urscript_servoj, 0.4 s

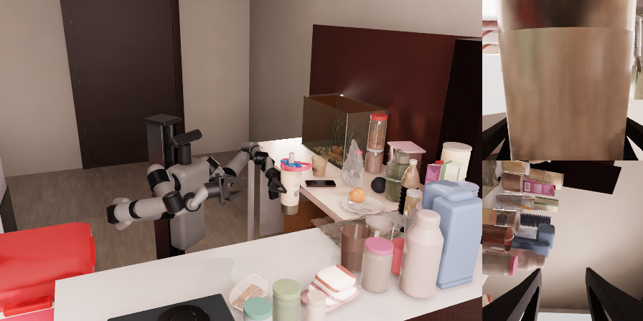R joints 39 103 83 -111 25 -37 -15, 497 -208 288, 63 77 6, -16 6 98, 39. L joints 43 108 97 -142 -45 -18 -36, 511 124 159, 94 -27 -23, 27 96 0, 79. Torso joints 408. Base. Camera 1280 -1330 878, -54 77 -34, 82 58 0
servoj([0.6757, 1.7988, 1.4556, -1.9329, 0.4437, -0.6483, -0.2551]) # right
rq_move(145) # right
servoj([0.7498, 1.8868, 1.6914, -2.4851, -0.7806, -0.3214, -0.6260]) # left
rq_move(32) # left
set_torso([0.408])
set_base([0.000, 0.000, 0.0000])

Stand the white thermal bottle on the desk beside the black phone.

servoj([0.6687, 1.7790, 1.4362, -1.8788, 0.4611, -0.7350, -0.2740]) # right
rq_move(143) # right
servoj([0.7659, 1.7758, 1.6961, -2.4837, -0.8104, -0.3952, -0.6353]) # left
rq_move(146) # left
set_base([0.000, 0.000, 0.0001])
